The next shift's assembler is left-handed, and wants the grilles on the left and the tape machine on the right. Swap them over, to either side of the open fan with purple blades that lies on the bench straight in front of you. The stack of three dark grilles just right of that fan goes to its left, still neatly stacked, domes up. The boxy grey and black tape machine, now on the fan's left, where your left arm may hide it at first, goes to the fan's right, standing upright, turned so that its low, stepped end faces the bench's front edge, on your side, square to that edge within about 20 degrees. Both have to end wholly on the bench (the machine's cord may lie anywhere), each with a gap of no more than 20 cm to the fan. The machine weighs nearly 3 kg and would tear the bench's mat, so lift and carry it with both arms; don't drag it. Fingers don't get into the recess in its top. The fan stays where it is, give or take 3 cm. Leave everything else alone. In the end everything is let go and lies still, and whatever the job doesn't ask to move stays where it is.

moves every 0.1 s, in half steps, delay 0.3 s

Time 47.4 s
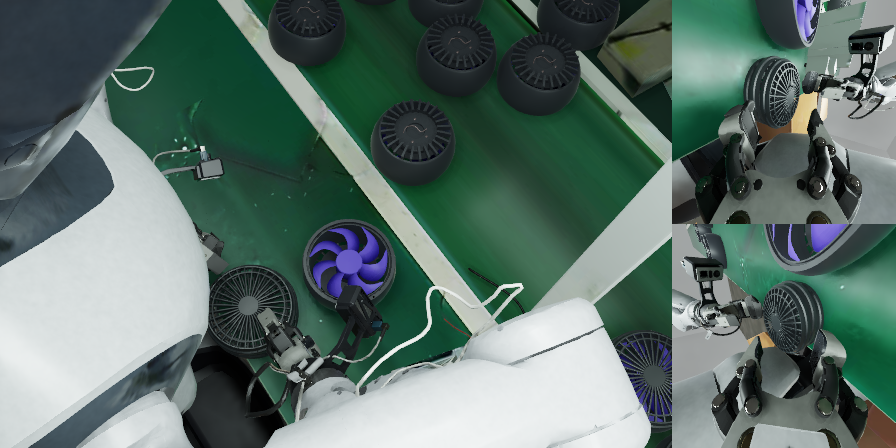C566 R483740318461561569547578458070e543631275 L462739338573548452530414459066e412646416

R492520507 L506522494
R492516507 L505516496
R494510506 L506508497
R494506506 L507506495
R494502506 L507504495
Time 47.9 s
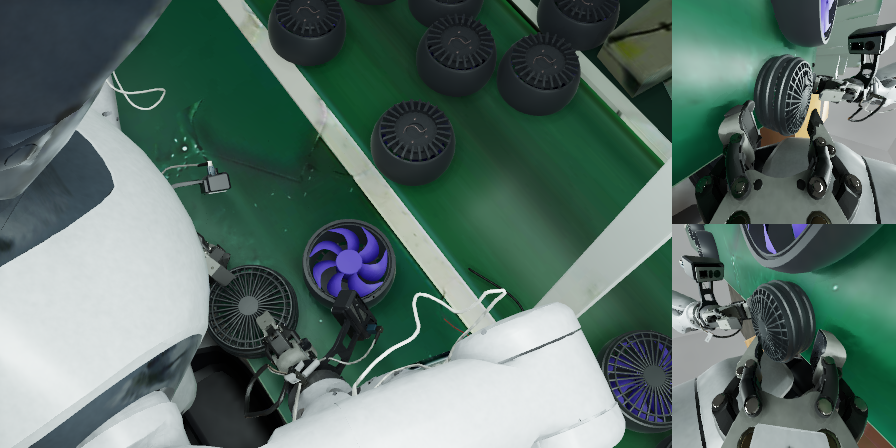C566 R481747319461561569547578458070e542638277 L463746336573548452530414459066e415652413

R494502506 L506504497
R494502506 L506502497
R494502506 L506502497
R494500506 L507500495
R493498508 L508498493
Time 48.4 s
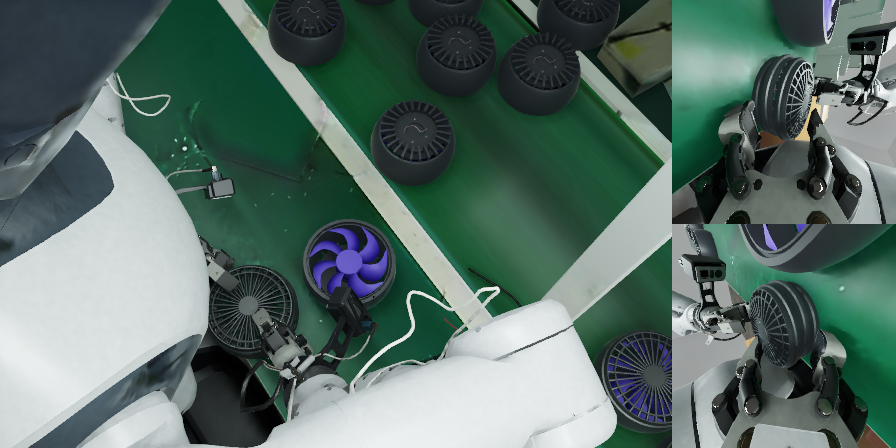C566 R480748320461561569547578458070e541640278 L465747335573548452530414459065e417654412

R489496510 L511496490
R488494512 L513494489
R487492514 L514490487
R487488514 L514486487
R500500500500500500500 L500500500500500500500
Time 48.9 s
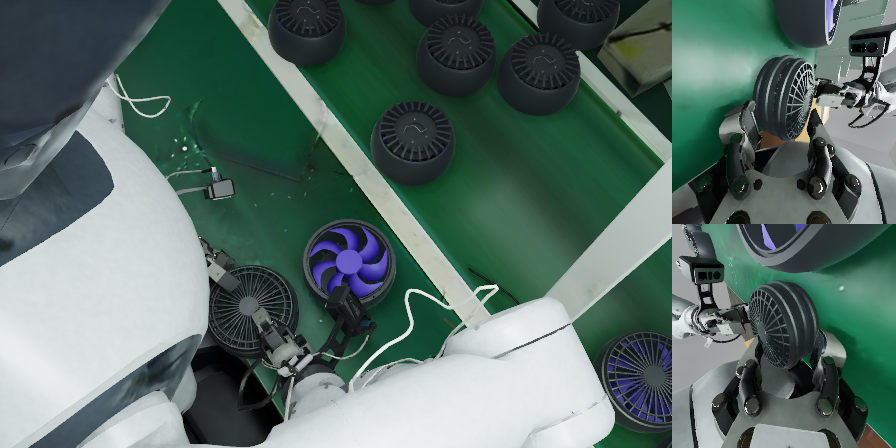C566 R480748320462562569548577457070e541640278 L465748334573549453531414459064e417654412

R500500500 L500500500
L499508502
L499508502
L499504502
L494510506
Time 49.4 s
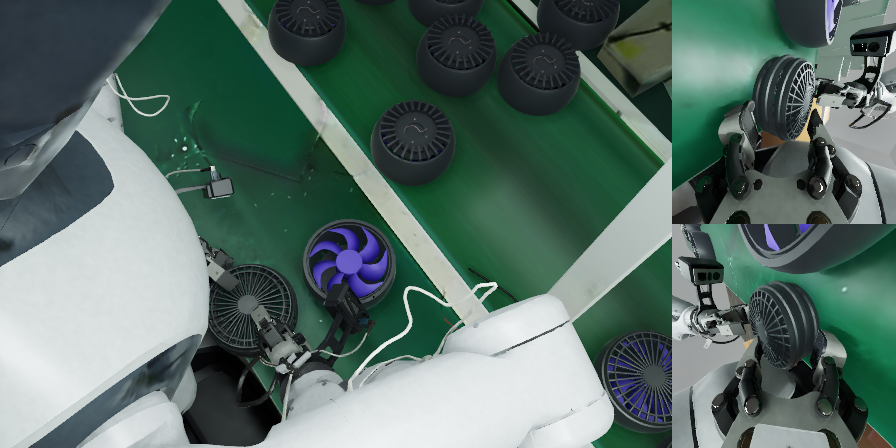C566 R480748321462562569548576457070e540640279 L464748335573549453531414459065e417654412

R501496498 L492506509
R505492496 L488502512
R508484491 L487492514
R513480486 L487484514
R510488492 L494488510
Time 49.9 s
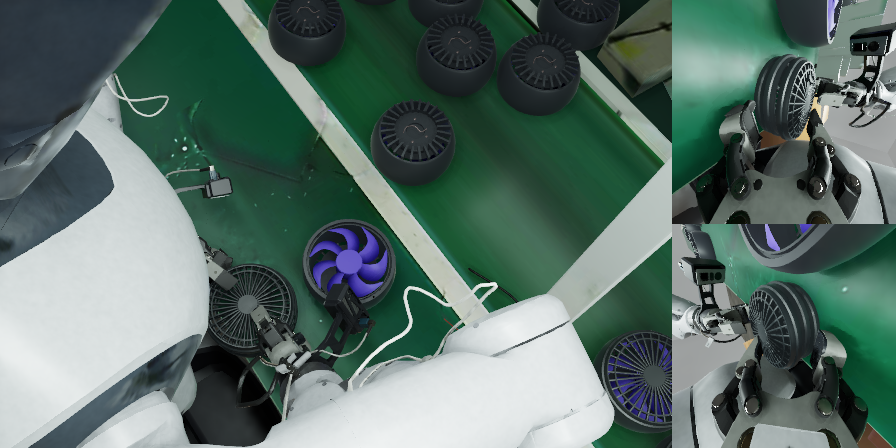C566 R479748321462562569548577457070e541639279 L464748335573548452530414459064e416654412

R506496497 L497496505
R504498498
R504500498
R504500498
hold
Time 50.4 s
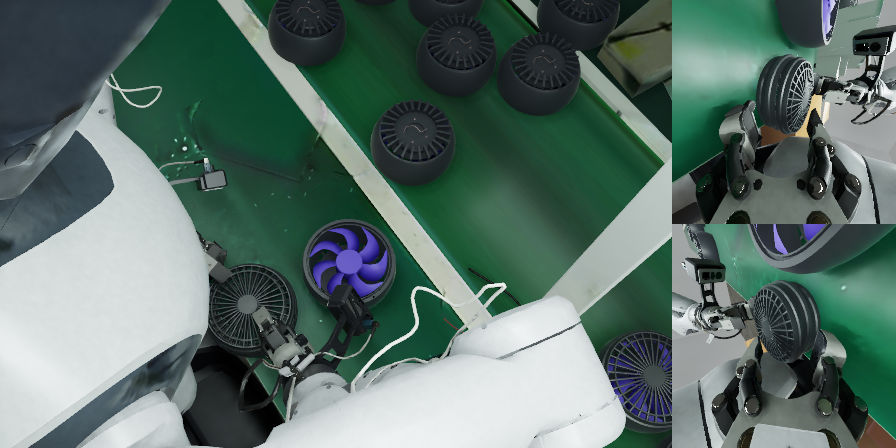C566 R481745320462562569548577457070e541637277 L462746337573549453531414459064e415651414

hold
R505506496 L506500497
R508512491502498501500 L514500492
R506516494 L514504492
R500516500 L507508492
R496510502 L503510495
R494506503 L505506496
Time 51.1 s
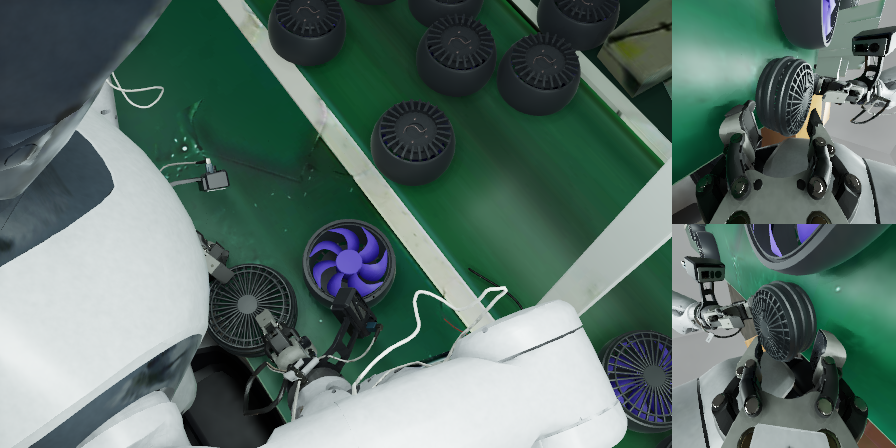C566 R482746319461561569548577458070e542637277 L463746337573549453531414459064e415652413

R492502507 L507502495
R489500510 L507502492
R489500510 L508502491
R489502510 L510502492
R490500508 L510500492
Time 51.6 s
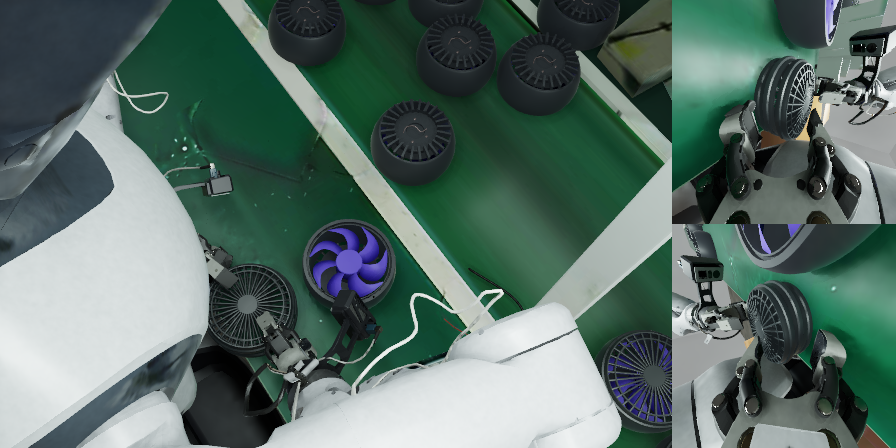C566 R481748319461561569548577458070e541639277 L464747336573549453531414459064e416653413

R492498507 L508498491
R492498507 L508496491
R489496510 L511494490
R488492512 L511490490
R488490512 L512486488
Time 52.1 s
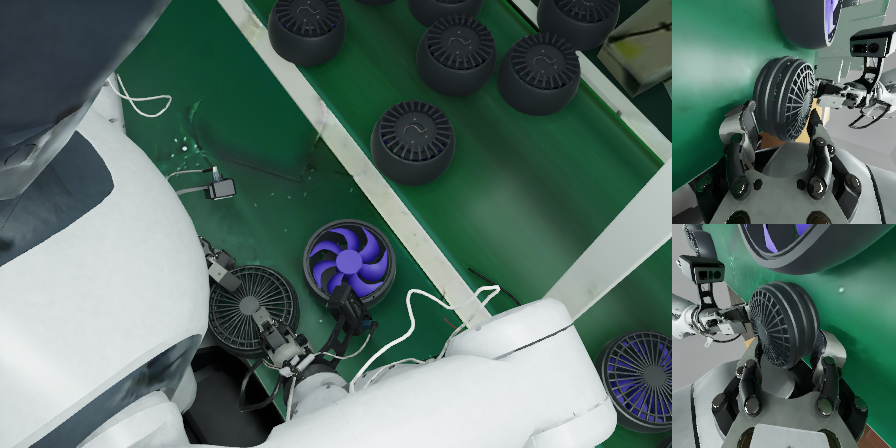C566 R480748320462562569548577458070e541640278 L465747335573550454532415459064e417654412

R487484514 L513482486
R486480513 L513478486498502496495
R483474513 L510472487496502495495
R483470513 L509468489496502495500
R483468513505498503500 L510470487
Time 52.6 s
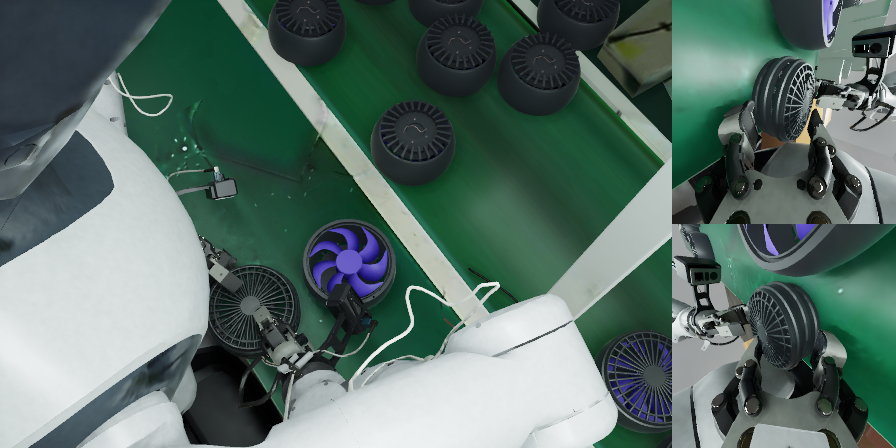C566 R481748321463563568548576456071e541638279 L466747334573551454533416457066e418653412

R483468513505498503500 L508470486
R484476512504498505500 L508476486
R484484512504498505500 L508482486495502497507
R484486512504498505500 L508486486
R484486512504498505500 L508486486
